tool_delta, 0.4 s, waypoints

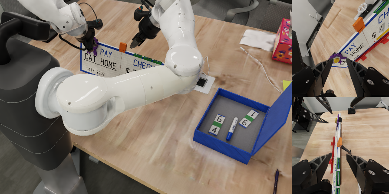R -39 747 961, -55 82 17, 44 11 89, 42. L -220 749 990, 16 80 58, 33 51 -79, 37. Camera 1009, 0 74 67, 100 0 0

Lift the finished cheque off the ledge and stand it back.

R500500500500500500501 L532483489454512521501
